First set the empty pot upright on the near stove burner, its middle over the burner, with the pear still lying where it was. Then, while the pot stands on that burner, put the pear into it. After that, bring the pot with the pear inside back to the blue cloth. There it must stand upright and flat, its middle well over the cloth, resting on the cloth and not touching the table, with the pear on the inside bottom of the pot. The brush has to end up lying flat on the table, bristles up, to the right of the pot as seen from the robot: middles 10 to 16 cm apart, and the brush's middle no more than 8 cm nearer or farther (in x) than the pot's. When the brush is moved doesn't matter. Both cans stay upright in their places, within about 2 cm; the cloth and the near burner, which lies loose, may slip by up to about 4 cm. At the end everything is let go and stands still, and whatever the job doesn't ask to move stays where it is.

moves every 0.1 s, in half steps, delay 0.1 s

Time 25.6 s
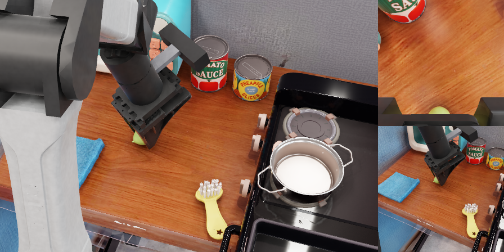C547 R482663391528594520561499421035

R502496502500500500495
R501496504500500500495
R502496502500500500495
R500470502504500499507
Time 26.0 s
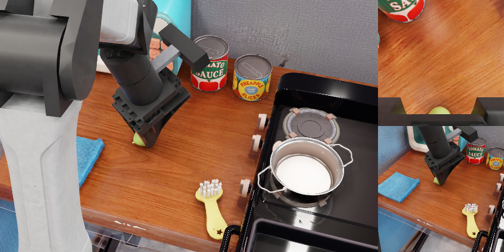C547 R482663390528594520561499421031

R500444502509500498500
R511400498517500497500
R524364503529500496500
R558364495527498495500
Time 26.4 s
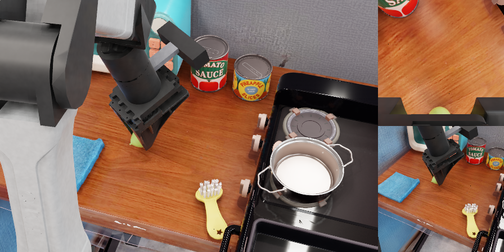C547 R482659387527595516561496421031

R589382483519500498500
R595422472508498502500
R583448472504494503500
R570458477505490503500
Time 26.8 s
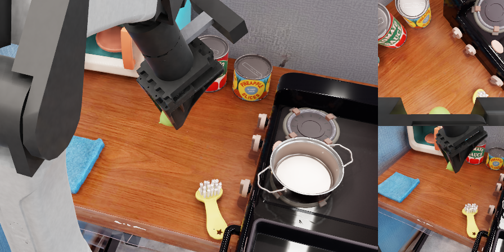C547 R496641381531593521558499418031

R547462489507490504500
R551462490508490502500
R558460487508492502500
R573458480508494502500
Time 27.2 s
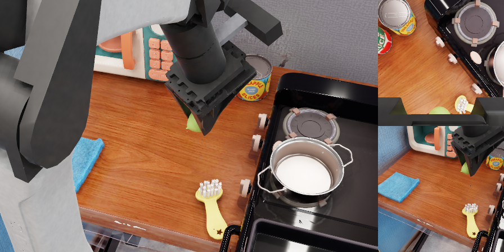C547 R506638377529594520559499419031

R555466489508494502500
R556474487506492501500
R558480483505492503500
R574482476504494503500
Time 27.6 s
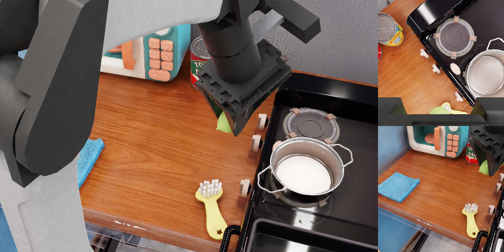C547 R516634372530593521559499419031

R556488485504494503500
R556492485504492503500
R561494482503492505500
R577496475502494502500
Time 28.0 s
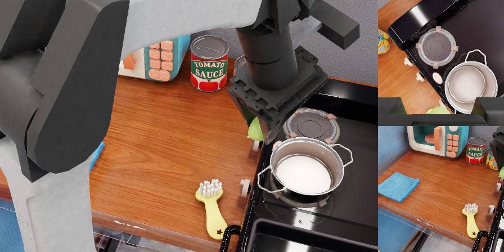C547 R527633367529594519559498419031

R558496483504494503500
R542514492504492501500
R533528498505492503500
R533538498506494501500
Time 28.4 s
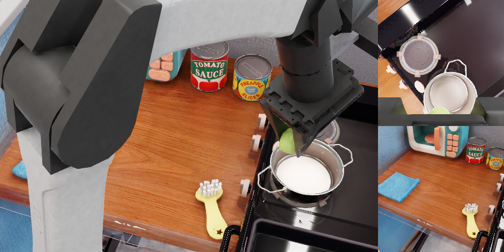C547 R536634363529594518560497420031

R528540493504496503500
R516536491
R502540492501498506500
R495540493500498508500
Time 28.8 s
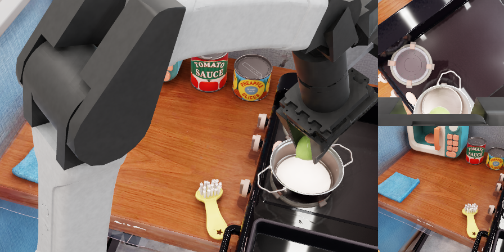C547 R542637363531593520561497421031

R493540496500498508500
R493538496503498507500
R493536496503500507500
R491536494503500507500
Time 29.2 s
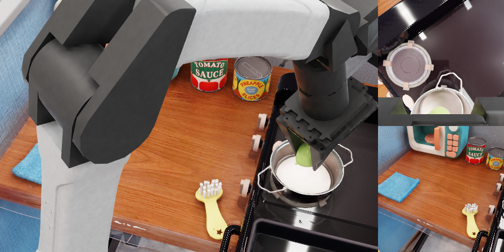C547 R542641363530593520561497421031

R493532494503500507500
R493528494501500506500
R493522496501500506500
R495520497503500507500
